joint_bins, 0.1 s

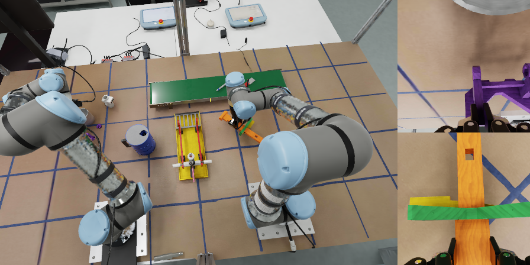R joints 94 -79 119 -119 -99 139, 424 -255 65, -18 -14 -97, -72 69 3, 38. L joints -61 -125 -82 -103 112 22, 453 594 96, -70 0 -71, 0 -100 1, 10. Camera -36 -11 1019, 42 -3 -91, -11 -99 -2

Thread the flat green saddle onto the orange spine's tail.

127 129 126 130 128 136 0 128 128 128 128 128 128 0
